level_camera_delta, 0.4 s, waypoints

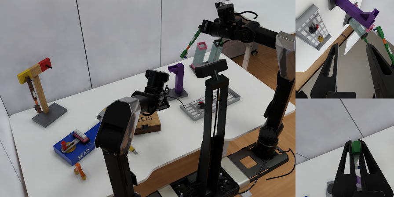R 219 580 1148, -46 30 84, 85 43 31, 10. L 47 731 896, 24 52 82, -33 -75 57, 39. Camera 922, -1 65 76, 100 1 0

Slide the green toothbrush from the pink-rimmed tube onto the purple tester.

R470526423482493536490 L525446563509513467499
